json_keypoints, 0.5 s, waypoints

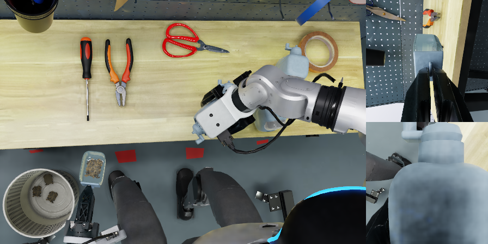R 231 7 152, -21 27 -94, 81 59 -1, 60. L 84 251 85, 97 -12 -23, -24 -7 -97, 3. Camera 148 202 876, 10 -18 -98, 0 -98 18
{"right": {"points": [256.3, -25.9, 264.9, 198.9, -16.9, 152.6, 263.5, 30.1, 151.8]}, "left": {"points": [-32.2, 265.3, 112.4, 80.9, 250.0, 73.3, 86.5, 251.6, 96.1]}}

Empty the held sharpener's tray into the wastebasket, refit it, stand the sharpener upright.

{"right": {"points": [256.2, -25.8, 265.1, 215.3, -4.9, 152.4, 247.3, 18.3, 152.1]}, "left": {"points": [-60.0, 281.3, 96.1, 44.1, 309.7, 42.5, 50.9, 312.6, 61.1]}}
